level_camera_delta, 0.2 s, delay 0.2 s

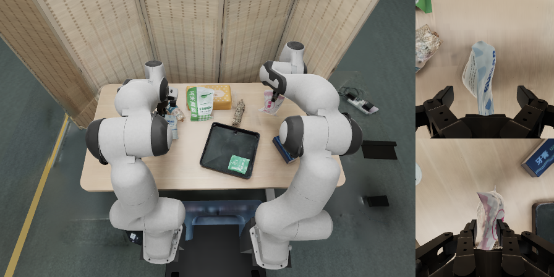R 362 988 774, 0 100 0, -37 0 -93, 27. L -212 1040 659, 0 98 -21, -1 -21 -98, 85. Camera 1190, 1 88 47, 100 -1 0

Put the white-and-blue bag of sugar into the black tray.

R500500501500500500473 L500499501500500500460
